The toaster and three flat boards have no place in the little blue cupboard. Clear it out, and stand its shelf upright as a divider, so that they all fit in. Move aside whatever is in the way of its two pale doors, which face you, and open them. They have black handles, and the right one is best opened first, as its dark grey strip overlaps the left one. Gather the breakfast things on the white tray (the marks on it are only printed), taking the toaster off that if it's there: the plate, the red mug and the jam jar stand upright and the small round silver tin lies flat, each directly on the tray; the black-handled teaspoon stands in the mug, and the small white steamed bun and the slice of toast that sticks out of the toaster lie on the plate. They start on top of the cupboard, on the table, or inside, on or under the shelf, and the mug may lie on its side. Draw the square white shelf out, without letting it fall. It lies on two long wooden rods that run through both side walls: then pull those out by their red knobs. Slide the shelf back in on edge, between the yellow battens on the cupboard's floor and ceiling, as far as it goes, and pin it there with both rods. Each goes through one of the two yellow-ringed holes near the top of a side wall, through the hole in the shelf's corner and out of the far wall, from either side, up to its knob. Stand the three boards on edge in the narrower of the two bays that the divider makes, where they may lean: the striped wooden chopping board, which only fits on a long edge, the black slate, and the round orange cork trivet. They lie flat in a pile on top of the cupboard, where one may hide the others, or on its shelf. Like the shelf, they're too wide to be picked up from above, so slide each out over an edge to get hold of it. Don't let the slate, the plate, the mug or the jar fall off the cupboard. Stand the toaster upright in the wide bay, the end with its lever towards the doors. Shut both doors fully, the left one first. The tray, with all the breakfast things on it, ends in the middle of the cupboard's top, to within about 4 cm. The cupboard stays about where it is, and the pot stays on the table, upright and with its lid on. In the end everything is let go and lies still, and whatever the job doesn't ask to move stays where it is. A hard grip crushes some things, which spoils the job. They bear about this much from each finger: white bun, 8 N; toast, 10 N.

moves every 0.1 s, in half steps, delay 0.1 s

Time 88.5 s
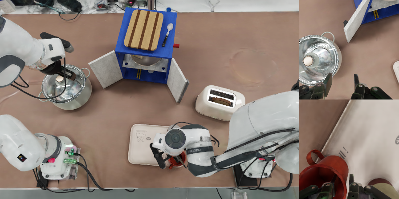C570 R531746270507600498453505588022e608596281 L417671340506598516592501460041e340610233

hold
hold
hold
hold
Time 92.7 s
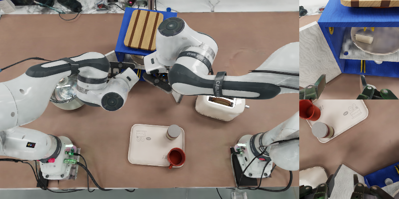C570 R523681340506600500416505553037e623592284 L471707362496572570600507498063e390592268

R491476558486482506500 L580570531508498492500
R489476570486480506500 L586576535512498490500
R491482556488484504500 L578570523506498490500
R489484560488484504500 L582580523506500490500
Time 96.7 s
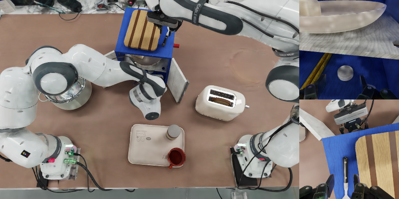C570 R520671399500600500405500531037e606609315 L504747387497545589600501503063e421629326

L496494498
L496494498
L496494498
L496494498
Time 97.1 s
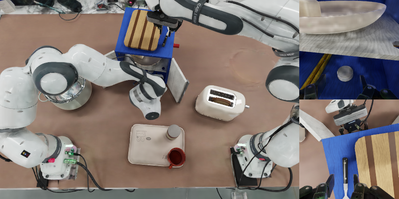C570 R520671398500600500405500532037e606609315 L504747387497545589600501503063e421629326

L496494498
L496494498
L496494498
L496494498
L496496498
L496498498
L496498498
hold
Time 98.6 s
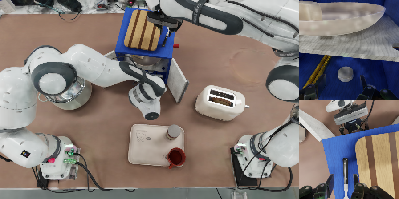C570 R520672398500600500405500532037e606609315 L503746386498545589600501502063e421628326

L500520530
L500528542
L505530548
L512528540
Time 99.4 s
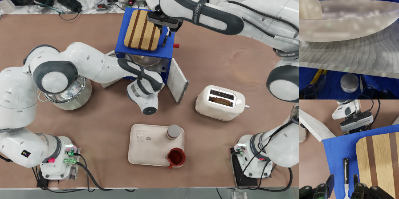C570 R520671398500600500405500532037e606608315 L501748394498545589600501502063e420630327

L518534524
L518532522
L518532522
L518530522
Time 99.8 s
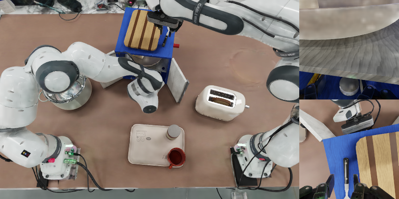C570 R521671398500600500405500532037e606608315 L501750396498545589600500503063e420631328

L518530520
L516530520
L516528516
L516526512
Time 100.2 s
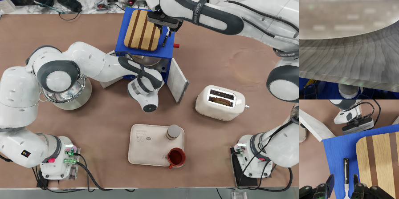C570 R520671398500600500405500532037e606608315 L501751398498545589600500503063e421633329

L516524510
L518524510
L516522508
L512518506
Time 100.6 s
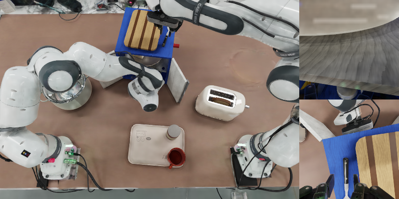C570 R520671398500600500405500532036e606608315 L502753399498545589600500503063e421634330

L508510502
L504502498
L500502494
L498502494
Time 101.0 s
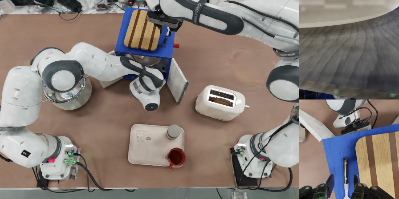C570 R520671398500600500405500532036e606608315 L503754400498545589600500502063e422636331

L496504494
L496500494
L496498494
L496498494498500500460
L496498494498500500460
L496498494498498500460
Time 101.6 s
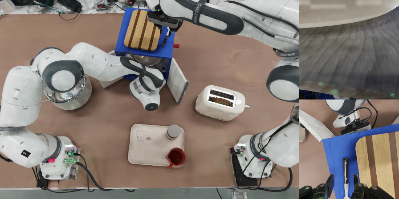C570 R520671398500600500405500532036e606608315 L504753400498545589600500502047e422636331

L490500498498498502460
L486502500498498502464
L486502500498498502464
L486502500498496502464
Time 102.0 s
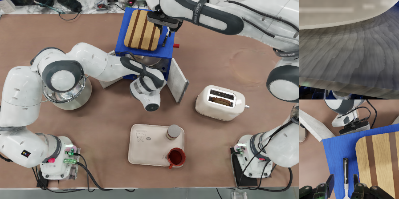C570 R520671398500600500405500532036e606608315 L505753399499545589600500501037e422636331

L486502500
L486502500
L486502500
L486502500
L486502500
L486502500
L486496498
L486490498
L486486498
L486480498
L482470472
L479460448
L475450422
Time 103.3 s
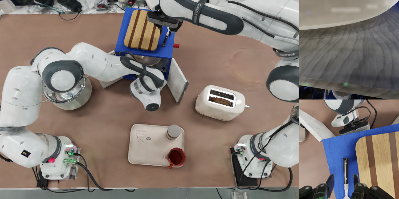C570 R520671398500600500405500532036e606608315 L504753398498546589600500503037e422635330

L471440406
L471438426
L471434432508500498490
L469434438508498496490
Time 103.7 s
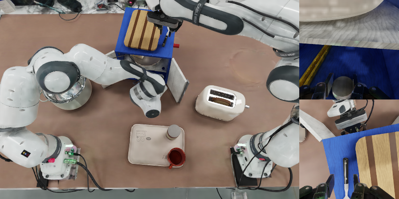C570 R520671398500600500405500532036e606608315 L504751386498549587600502501037e421631327

L469438440508496496490
L473442456510496496490
L474444462510496496490
L474448466510496496490
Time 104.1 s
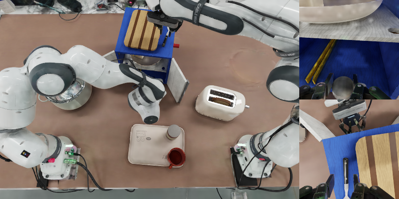C570 R520671398500600500405500532036e606608315 L503748378498549587600502501037e421627324

L474450468508496496490
L476452472508496496490
L478452476508496496490
L478452478508496496490
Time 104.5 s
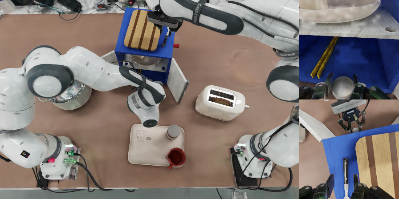C570 R520671398500600500405500532036e606608315 L502746374498549587600502501037e421625322

L478452478508496496490
L478452478510496496490
L478452482510496496490
L480456486510496496490e488470478
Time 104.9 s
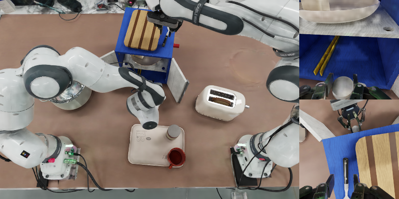C570 R520671398500600500405500532036e606608315 L501745372498549587600502501037e421624321

L480458492508496496490e488472480
L480460496508496496490
L480464498508496496490
L478464500506496496490
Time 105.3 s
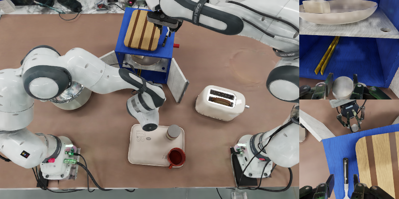C570 R520671398500600500405500532036e606608315 L501744371498548588600502501037e421623320

L482466500506496496490
L488472500
L492482500
L496494500
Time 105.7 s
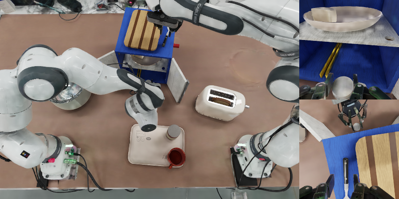C570 R520671398500600500405500532036e606608315 L499740371497545589600500503037e420620319

hold
L502508500
L504508502
L504508502
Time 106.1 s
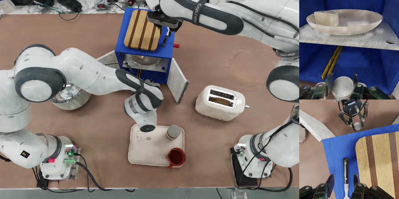C570 R520671398500600500405500532036e606608315 L498739371497545589600500503037e419619318

L506508500
L506508500
L506508500
L506508500
L506508500
L506508500
L506506500
L506504502
L504502502
hold
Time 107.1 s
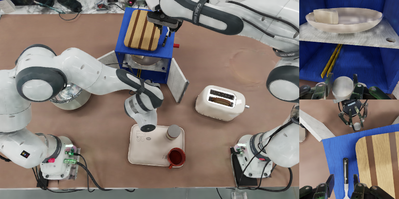C570 R520671398500600500405500532036e606608315 L499740371497546589600500503037e419620319

hold
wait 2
L502500470500490506490
L503502440502480512490
L507504422502476516490
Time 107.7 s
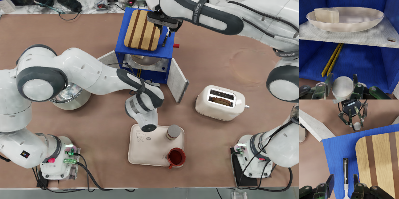C570 R520671398500600500405500532036e606608315 L498740368492546588600501508037e421621318

L511508408502474514490
L507512404502474512490
L501514406502472510490
L501510436502478506490
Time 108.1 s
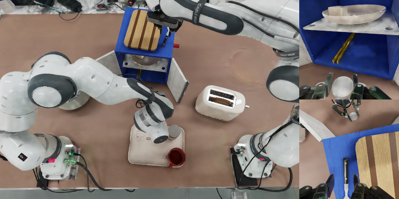C570 R520671398500600500405500532036e606608315 L498741353478545587597508521037e429626315

L495510438502478500490
L487510434502478494490
L481508420502476490490
L487504436504482492490
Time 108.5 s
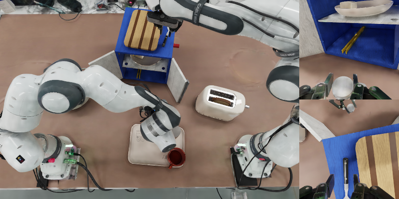C570 R520671398500600500405500532036e606608315 L497743343469545584595508531037e434630312

L487502430504482492490
L483502426506480492490
L477504416504478490490e528506458
L485504434506484492490e524502460
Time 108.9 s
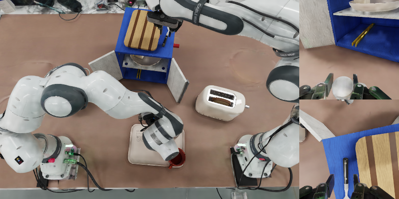C570 R520671398500600500405500532036e606608315 L494744331463546580592505540037e437631309

L481502434506482494490
L473500432508480496490
L465502424506476496490
L473502442506480496490e518500458
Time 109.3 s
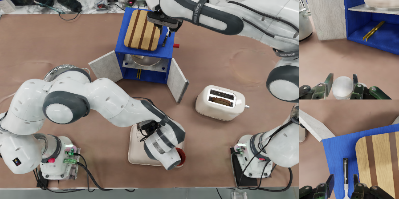C570 R520671398500600500405500532036e606608315 L490744320456547577588503548037e441632304

L471504440506480496490e519484430
L465502438506478498490
L467498438508478496490
L479502448508484492490e508456364
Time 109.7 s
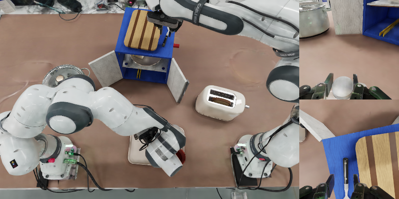C570 R520671398500600500405500532036e606608315 L483749308445546570581507559037e444632294

L488502460510488490490
L498498478508494490490
L502508494506496492490
L504516506504496492490e498492458
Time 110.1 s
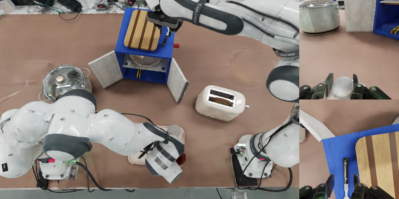C570 R520671398500600500405500532036e606608315 L481751301443544570579504561037e446630281

L504520514502496492490e500494462
L506520514502498492490
L508516508502500494490
L506516504
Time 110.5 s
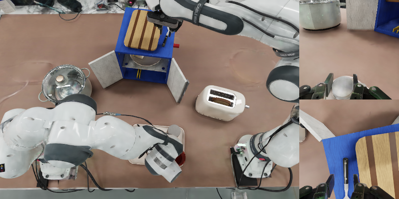C570 R520671398500600500405500532036e606608315 L481754303443544569578502563037e447631277

L506516504e500500460
L506518506e501502454
L510514506
L510512504
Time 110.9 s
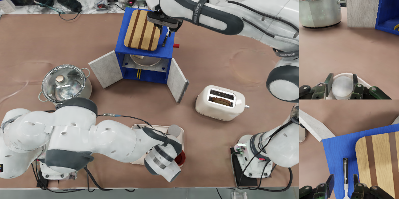C570 R520671398500600500405500532036e606608315 L480757303443544569578502563037e447632274

L508510504
L508508506e498500476
L506506508498498496514e498498478
L506506508498498496514
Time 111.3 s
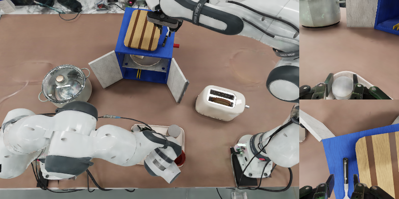C570 R520671398500600500405500532036e606608315 L481757302443544569578502563037e448632271

L506504506500500496514
L504504506500500496510
L502504506
L500502506
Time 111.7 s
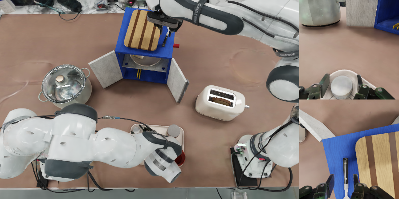C570 R520671398500600500405500532036e606608315 L481758302443545569578501563051e448632269

L500502506
L500502506
L500502506
L500502506
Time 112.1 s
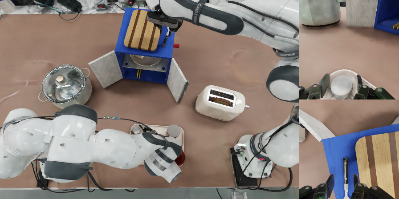C570 R520671398500600500405500532036e606608315 L481758302443545569578501563051e447631268

L500502506
L500502506
L500502506
L500502506
L500502506
L500502506
L500502506
L500502506
L500502506
L502486504
L504472502
L520444482
L536416462e476466460
L540404478496512510500e470460460
L536398504494526522500
L520410532492534530500
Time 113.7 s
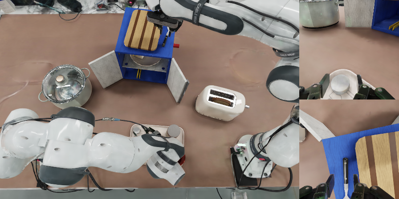C570 R520671398500600500405500532036e606608315 L487750300445546570581506559051e446629265

L507426554492536534500
L499434572492540534500
L495438578492540534500
L495440576490542534500
